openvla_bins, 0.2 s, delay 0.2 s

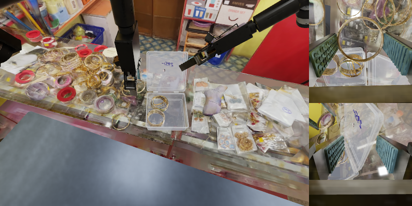R 112 -139 534, -76 35 55, 38 -45 81, 47. L -67 -63 524, 0 54 84, 7 -84 54, 64. Base. Head 19 57. Camera 497, 1 -54 -84

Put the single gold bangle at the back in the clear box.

128 128 128 128 128 128 151 127 133 126 128 128 129 182 128 128 128 128 128
